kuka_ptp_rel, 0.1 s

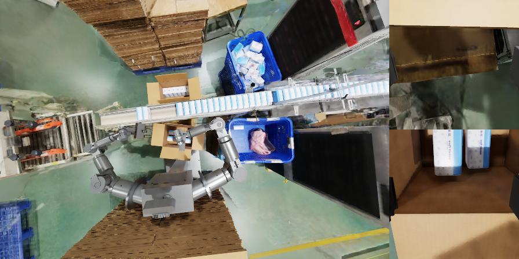R joints 3 91 -17 -88 96 80 27, 279 -99 420, 0 0 -100, 98 -21 0, 64. L joints 20 34 -2 -109 -91 61 34, 416 295 308, -13 -50 -86, -98 19 3, 65. Camera 336 -214 1592, 4 -1 -100, -10 -99 0

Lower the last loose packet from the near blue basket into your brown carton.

R: PTP_REL {A1 0.28, A2 -0.29, A3 -0.36, A4 -0.14, A5 0.24, A6 -0.36, A7 -0.18}
R: GRIP(63.5)
L: GRIP(63.8)
